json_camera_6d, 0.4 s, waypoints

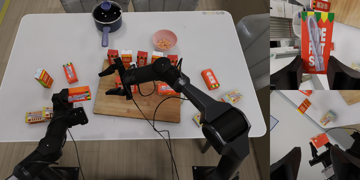R -106 -25 712, -91 20 36, 29 93 22, 54. L -252 27 724, -5 -65 76, 7 76 65, 41. Camera 863, 0 -43 -90
{"right": {"position": [-0.106, -0.025, 0.712], "rotation": [0.291, -0.300, 0.908, 0.286, 0.933, 0.216], "gripper": 0.054}, "left": {"position": [-0.252, 0.027, 0.724], "rotation": [0.996, -0.085, -0.008, 0.070, 0.758, 0.648], "gripper": 0.041}}

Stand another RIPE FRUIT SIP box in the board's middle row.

{"right": {"position": [-0.138, 0.001, 0.705], "rotation": [0.335, 0.517, 0.788, 0.100, 0.812, -0.575], "gripper": 0.054}, "left": {"position": [-0.254, 0.028, 0.708], "rotation": [0.987, 0.076, 0.139, -0.152, 0.691, 0.707], "gripper": 0.034}}
